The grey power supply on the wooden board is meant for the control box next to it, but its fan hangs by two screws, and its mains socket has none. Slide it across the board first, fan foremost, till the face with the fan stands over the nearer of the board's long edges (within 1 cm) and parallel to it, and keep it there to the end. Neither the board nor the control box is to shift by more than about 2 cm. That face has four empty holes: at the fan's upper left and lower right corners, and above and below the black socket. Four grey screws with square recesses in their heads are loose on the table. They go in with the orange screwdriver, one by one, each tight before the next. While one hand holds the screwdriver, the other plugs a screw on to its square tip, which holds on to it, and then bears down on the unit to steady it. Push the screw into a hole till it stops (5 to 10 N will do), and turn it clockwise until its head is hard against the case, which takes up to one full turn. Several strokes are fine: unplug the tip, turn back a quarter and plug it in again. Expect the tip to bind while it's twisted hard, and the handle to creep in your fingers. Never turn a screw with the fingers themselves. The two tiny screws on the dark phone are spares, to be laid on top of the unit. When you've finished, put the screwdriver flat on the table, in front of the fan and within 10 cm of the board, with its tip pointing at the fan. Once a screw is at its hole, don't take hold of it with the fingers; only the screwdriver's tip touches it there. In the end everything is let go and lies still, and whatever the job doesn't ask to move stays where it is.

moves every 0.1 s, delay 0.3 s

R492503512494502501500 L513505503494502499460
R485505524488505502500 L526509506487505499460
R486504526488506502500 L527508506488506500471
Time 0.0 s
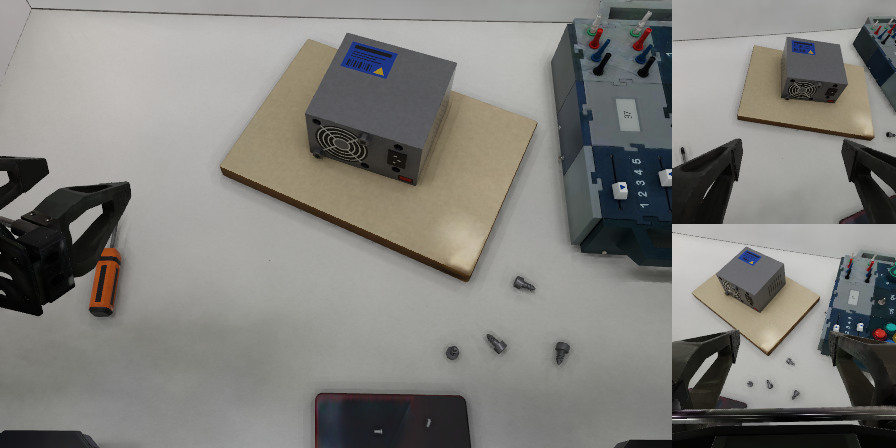C563 R558579288478564573403492478071 L451582300539554574592485463071

R485504528489507503500 L529506507488505500490
R483505531488508503500 L532508507487504500500
R485505530489507503500 L531507506488505501500
R486507530490507503500 L532509504489505502500
R488509531490508504500 L534510503488504502500
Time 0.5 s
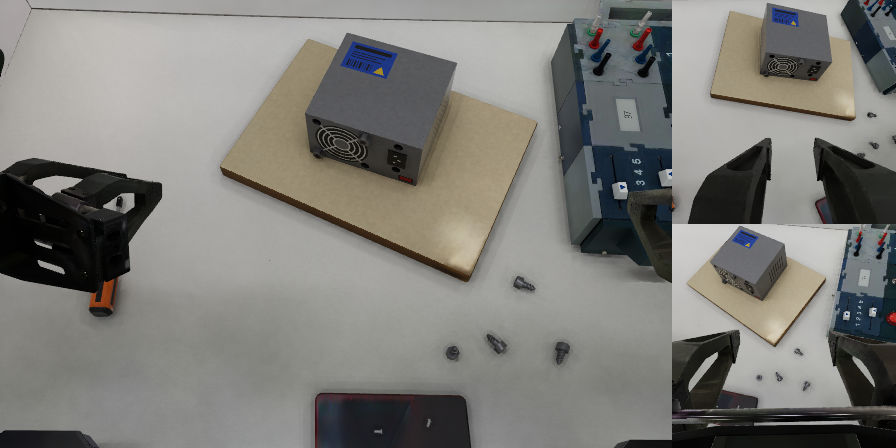C563 R552584296482576562402488486071 L460587301544566561589476461028

R487510531490508503500 L536511501488504503500
R489513531490508503500 L536513499489504503500
R490514531491508504500 L536514497490503504500
R491515531491509504500 L536514496490503504500
R495507522495507503500 L525506499495503503500
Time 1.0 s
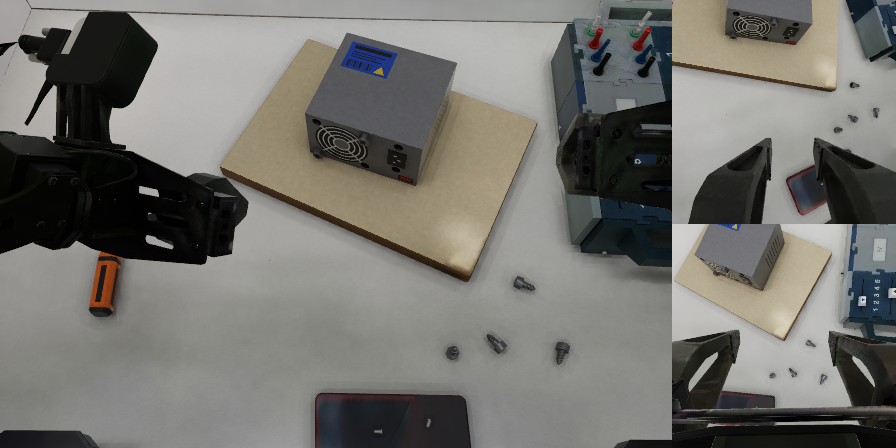C563 R545591308486587548401484498071 L475594302544579542588471462028

R495509521495507503500 L524508497495503503500
R495513525495508503500 L527511495494502504500
R495518529493510503500 L532515491493503505500
R497509521496507503500 L524508494496502503500
R498510520496507503500 L522509493496502503500
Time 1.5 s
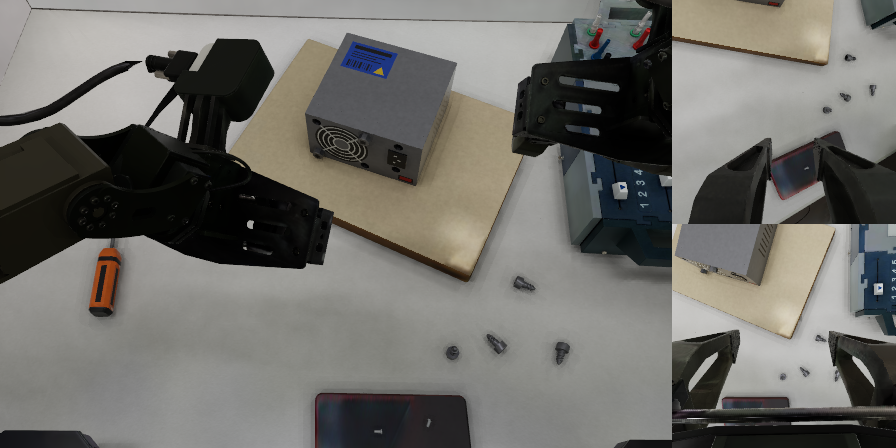C563 R541601317488593535402483511071 L487603300540588527589471463028

R498515523495508503500 L524512492496501504500
R498521526494510503500 L529517488495502506500
R499512521496507503500 L522509491497503503500
R500513519497507503500 L520509490498502503500
R499516521496508503500 L522513488497501504500
